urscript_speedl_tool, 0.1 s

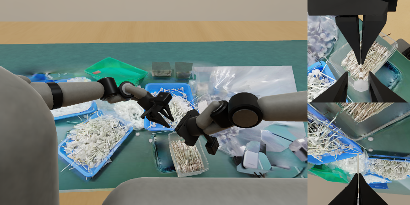R 87 459 311, -41 81 42, -58 13 -81, 1. L 57 447 335, 71 59 -39, -57 15 -81, 28. Base. Camera 621, 0 72 70, 100 0 0

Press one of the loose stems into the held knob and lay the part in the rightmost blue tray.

speedl(in_tool([0.000, 0.000, 0.000, 0.00, 0.00, 0.00]), a=5) # right
rq_move(255) # right
speedl(in_tool([0.000, 0.010, 0.002, -0.07, 0.00, 0.00]), a=5) # left
rq_move(177) # left
set_base([0.000, 0.000, 0.00])
